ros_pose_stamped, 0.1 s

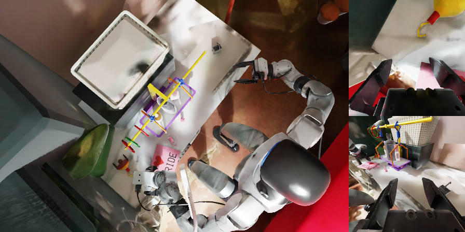R 252 -242 127, 73 66 -18, 67 -74 -2, 50. L 264 287 19, 31 40 -86, 55 -82 -18, 75. Camera 246 141 1170, 8 -11 -99, -78 -63 0
right_pose: {position: {x: 0.2524, y: -0.2423, z: 0.1265}, orientation: {x: -0.719, y: -0.270, z: -0.595, w: 0.234}}
right_gripper: {position: 0.0498}
left_pose: {position: {x: 0.2636, y: 0.2867, z: 0.0186}, orientation: {x: -0.930, y: -0.260, z: -0.211, w: 0.154}}
left_gripper: {position: 0.0754}

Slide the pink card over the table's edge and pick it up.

right_pose: {position: {x: 0.2583, y: -0.2452, z: 0.1227}, orientation: {x: -0.735, y: -0.247, z: -0.593, w: 0.216}}
right_gripper: {position: 0.0503}
left_pose: {position: {x: 0.2632, y: 0.2868, z: 0.0167}, orientation: {x: -0.933, y: -0.253, z: -0.202, w: 0.156}}
left_gripper: {position: 0.0750}
